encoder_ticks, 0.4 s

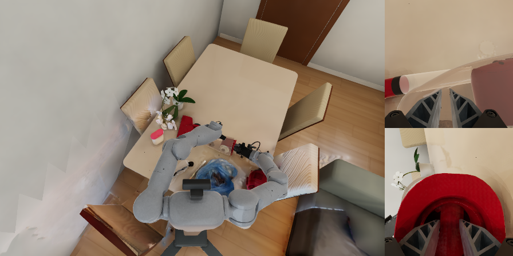R joints -43 -34 -5 -49 142 44 45, 482 -285 60, 57 77 -29, -28 -15 -95, 19. L joints 175 109 -132 -45 -153 33 20, 534 -173 110, 36 -21 -91, -52 -85 -1, 9. Camera -146 38 1389, 50 -3 -86, -1 -100 2
1557,1661,1995,1487,3662,2548,2563,19,4043,3293,547,1535,304,2427,2279,9

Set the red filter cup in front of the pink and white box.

1641,1777,1984,1363,3661,2565,2350,0,4058,3297,551,1535,299,2442,2283,10
